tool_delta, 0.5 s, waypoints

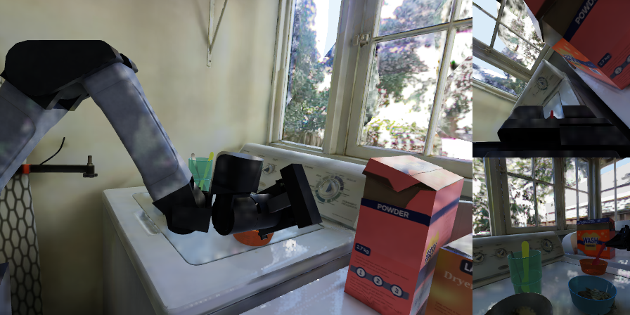R 114 185 506, 77 9 63, 31 82 -49, 4. Camera 293, 1 15 99, 100 -8 0

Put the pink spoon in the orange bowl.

R476519506502502501496
